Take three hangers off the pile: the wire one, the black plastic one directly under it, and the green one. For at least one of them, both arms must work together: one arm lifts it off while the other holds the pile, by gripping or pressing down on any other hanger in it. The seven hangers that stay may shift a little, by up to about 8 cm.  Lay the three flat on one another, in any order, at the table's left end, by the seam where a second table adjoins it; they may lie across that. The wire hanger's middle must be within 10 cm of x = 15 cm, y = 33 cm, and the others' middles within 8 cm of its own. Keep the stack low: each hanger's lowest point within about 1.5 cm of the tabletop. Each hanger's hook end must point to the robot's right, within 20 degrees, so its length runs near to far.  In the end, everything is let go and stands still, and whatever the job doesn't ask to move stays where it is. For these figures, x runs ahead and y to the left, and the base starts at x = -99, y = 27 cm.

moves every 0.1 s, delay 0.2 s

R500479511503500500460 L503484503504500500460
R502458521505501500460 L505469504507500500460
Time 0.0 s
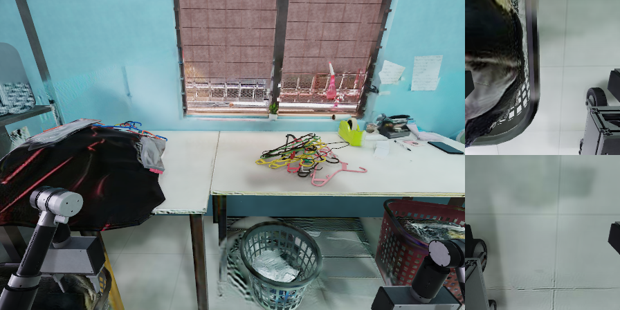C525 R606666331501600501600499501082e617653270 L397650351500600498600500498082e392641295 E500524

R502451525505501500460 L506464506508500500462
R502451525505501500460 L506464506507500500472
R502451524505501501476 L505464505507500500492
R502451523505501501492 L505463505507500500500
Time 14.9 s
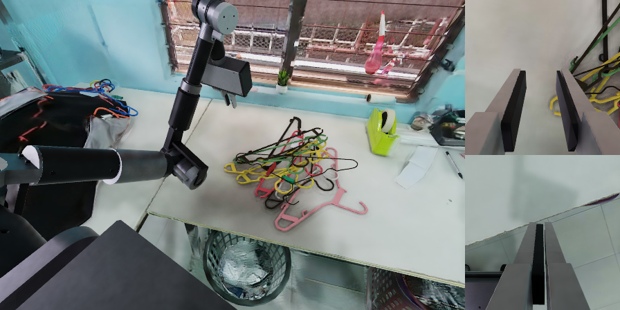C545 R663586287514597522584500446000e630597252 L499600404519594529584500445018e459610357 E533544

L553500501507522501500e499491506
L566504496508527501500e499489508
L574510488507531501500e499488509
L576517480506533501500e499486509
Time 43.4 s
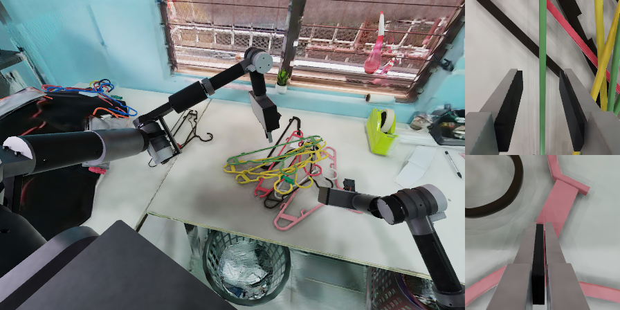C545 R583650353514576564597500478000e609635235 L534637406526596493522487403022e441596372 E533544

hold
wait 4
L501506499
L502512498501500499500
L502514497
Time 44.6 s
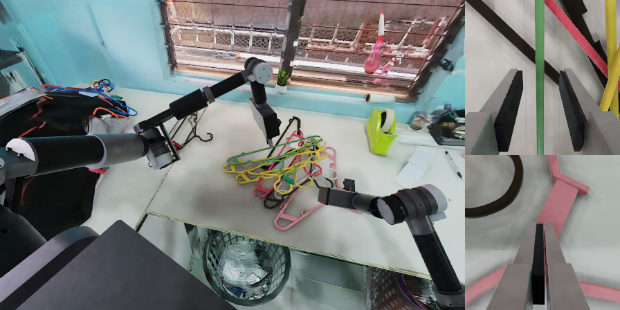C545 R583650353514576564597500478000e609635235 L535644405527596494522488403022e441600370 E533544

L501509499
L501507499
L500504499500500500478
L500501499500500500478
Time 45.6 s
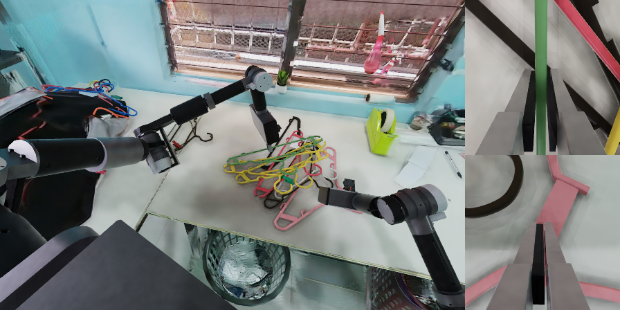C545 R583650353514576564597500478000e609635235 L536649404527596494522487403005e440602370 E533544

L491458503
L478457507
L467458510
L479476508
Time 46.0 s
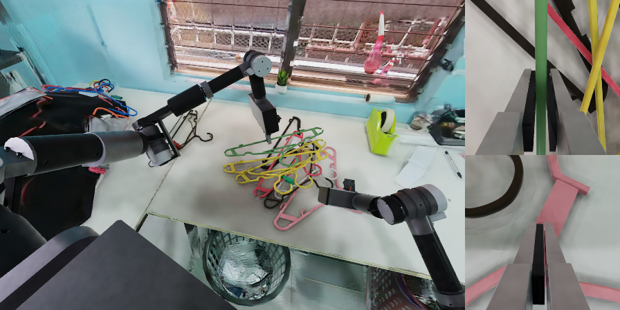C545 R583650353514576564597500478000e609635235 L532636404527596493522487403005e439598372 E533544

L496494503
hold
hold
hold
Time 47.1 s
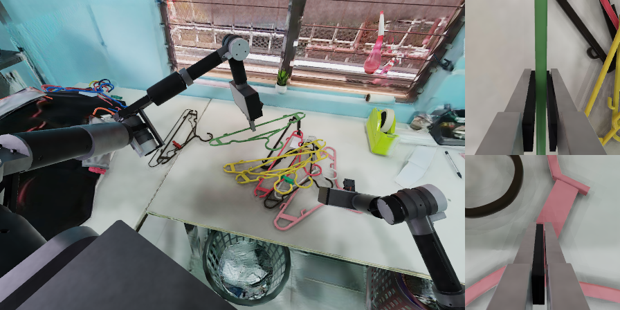C545 R583650353514576564597500478000e609635235 L516630413527596497536487407005e424593376 E533544

L418523529499473504495e428481497
L412521525499472505495e426476491
L409519519498473505495e430471487
L411515513499473504495e434468482
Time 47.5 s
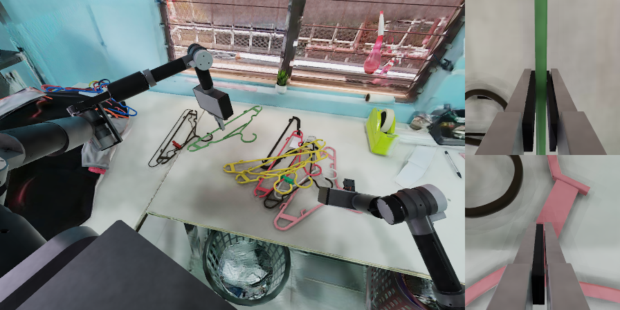C545 R583650353514576564597500478000e609635235 L485640426522597505569488429005e396587375 E533544

L415511508499474504495e442466480
L424507503499478504495e452466480
L437504500499482504495e463470481
L453502498499486503495e474477485
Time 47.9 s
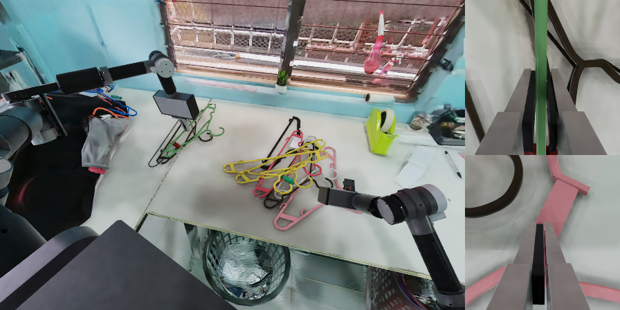C545 R583650353514576564597500478000e609635235 L450646431515598510592490462006e370574368 E533544

L473500499500492501495e485486490
L489500500e494494496
L498500500
hold
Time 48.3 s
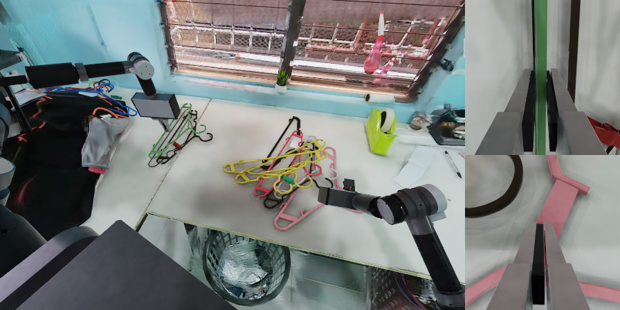C545 R583650353514576564597500478000e609635235 L433647431510599512597493479006e359566363 E533544

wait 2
L500504500
L501508501
L501508501
L501507501
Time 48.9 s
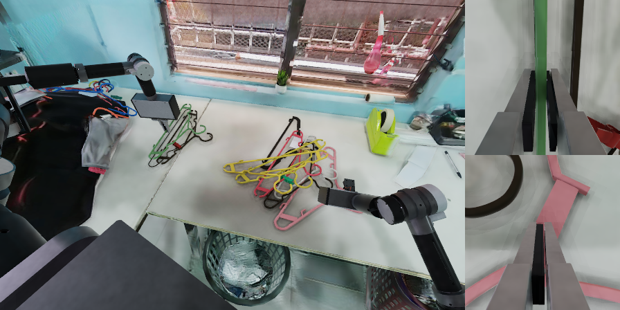C545 R583650353514576564597500478000e609635235 L433648431510599512597492479006e359566363 E533544

L500505500
L500504500e500508499
L500505500e500509499
L501505500
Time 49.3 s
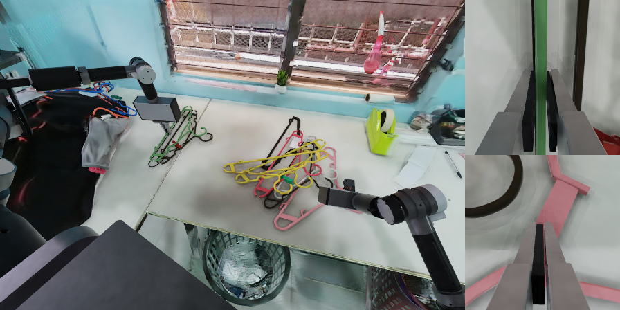C545 R583650353514576564597500478000e609635235 L433651431510599512597493479006e360567363 E533544

L500501500500499500514
L500500500500500500509
hold
hold
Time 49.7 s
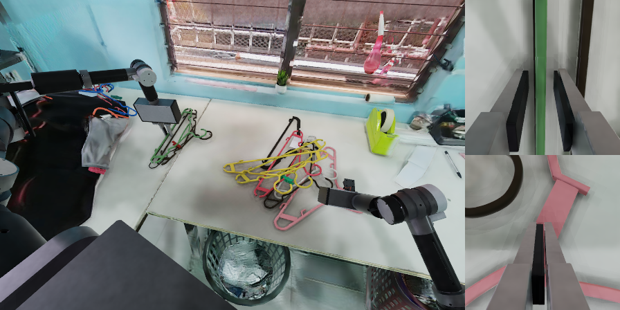C545 R583650353514576564597500478000e609635235 L433652431510599511598493479016e360569363 E533544

hold
hold
hold
L500488500
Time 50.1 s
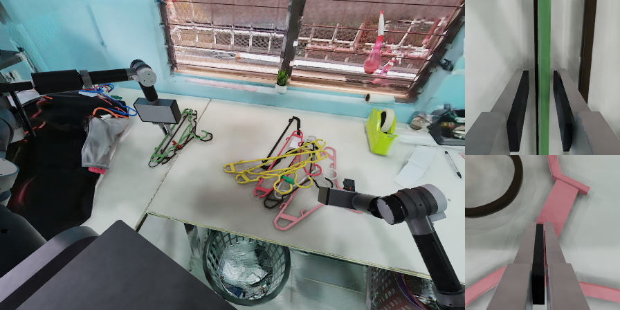C545 R583650353514576564597500478000e609635235 L433652431510599511598493479015e360569363 E533544

L500477500
L501485501
L501496501
hold
hold
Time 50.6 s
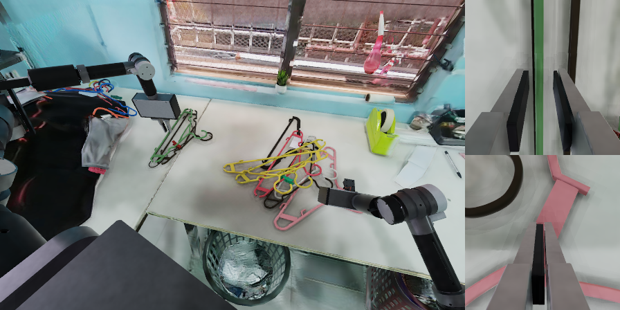C545 R583650353514576564597500478000e609635235 L433647431510599511598492479015e360568363 E533544

R501488498 L499484498
R501475496 L499470496
R504465485501500500540 L498462491501500500540
R507459475501500500540 L497459485501499500540
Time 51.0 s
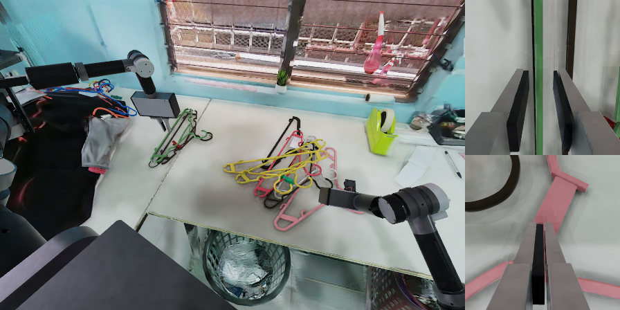C545 R583648351515577562597500477000e610634236 L433641429510599511597493479015e359565362 E533544

R509460470501500500540 L495462479500500500540
R509463468501500500540 L494464475500500500527
R506479482501500500523e501500499 L495479486501500500505
R502494498501500500506e495502500 L498495498
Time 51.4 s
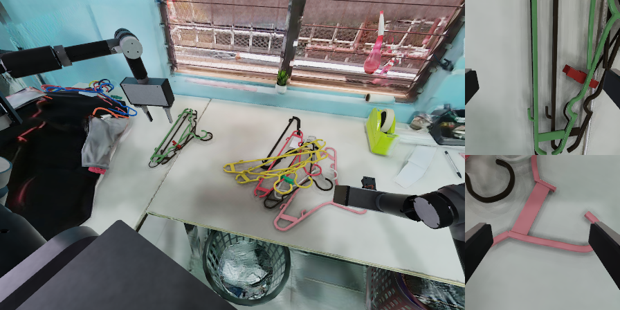C545 R586632337514577562597500477076e614632236 L431625420509599511598493479081e355559359 E533544

hold
hold
hold
hold
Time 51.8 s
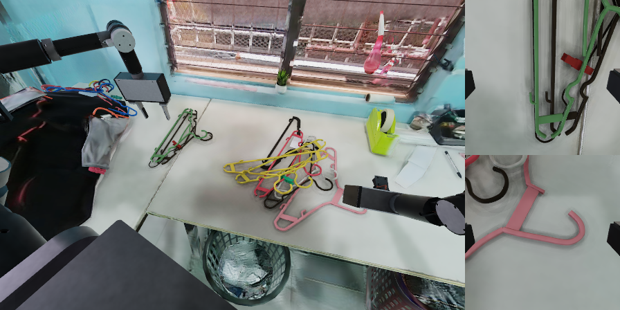C545 R588629337515576563597500477081e614632236 L431623420510599512598493479081e353557358 E533544

hold
hold
hold
hold
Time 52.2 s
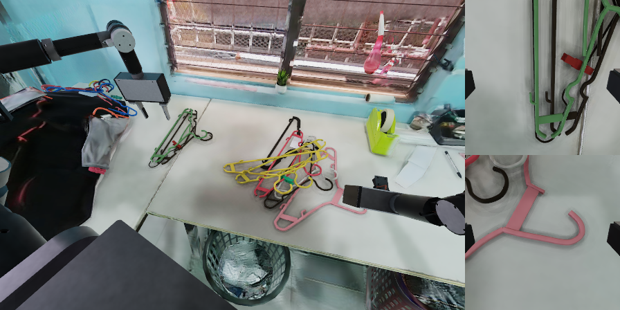C545 R588629337515576563597500477081e614632236 L431623420510599512598493479081e353557358 E533544

hold
hold
hold
hold
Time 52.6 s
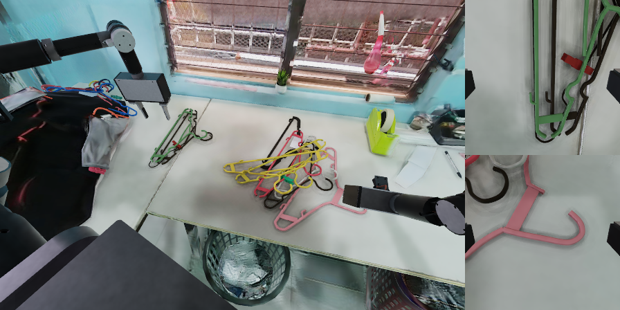C545 R588629337515576563597500477081e614632236 L431623420510599512598493479081e353557358 E533544

hold
hold
hold
hold
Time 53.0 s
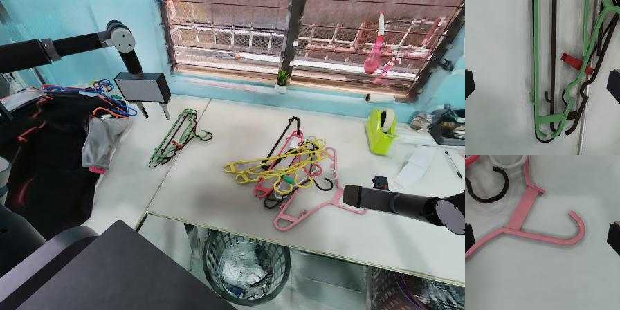C545 R588629337515576563597500477081e614632236 L431623420510599512598493479081e353557358 E533544

done
